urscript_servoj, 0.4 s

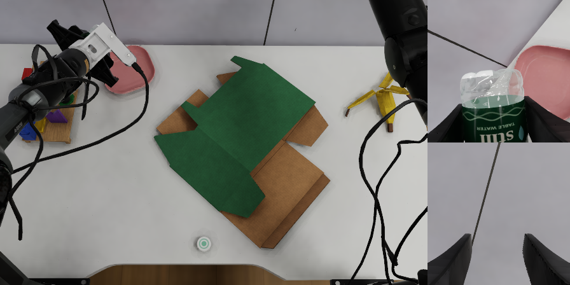R joints 11 88 -81 -15 -11 -1, 501 -209 483, 97 22 10, 19 -95 27, 50. L joints -8 107 -70 50 9 -6, 517 253 166, 78 -1 -63, -47 -67 -57, 56. Camera -5 2 856, 39 -1 -92, 0 -100 1
servoj([0.1903, 1.5366, -1.4118, -0.2582, -0.1900, -0.0245]) # right
rq_move(135) # right
servoj([-0.1358, 1.8664, -1.2176, 0.8652, 0.1577, -0.0967]) # left
rq_move(122) # left

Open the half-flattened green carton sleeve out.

servoj([0.1696, 1.5170, -1.3914, -0.2166, -0.1230, 0.0391]) # right
rq_move(134) # right
servoj([-0.1453, 1.9083, -1.2880, 0.8474, 0.2641, -0.1464]) # left
rq_move(219) # left
